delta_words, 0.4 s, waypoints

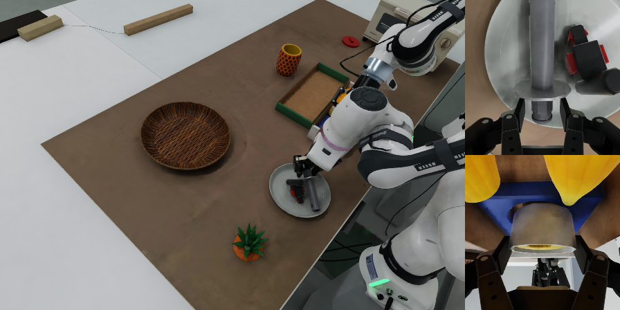R 468 704 719, -43 72 -55, 79 -1 -62, 73. L 321 726 516, -3 99 14, -99 -1 -16, 46. Camera 761, 11 79 61, 99 -13 0

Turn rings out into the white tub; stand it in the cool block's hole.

R left 2 down 19 tipnear 3 tipleft 3 close 40 L up 51 away 6 tipaway 1 cw 1 close 1
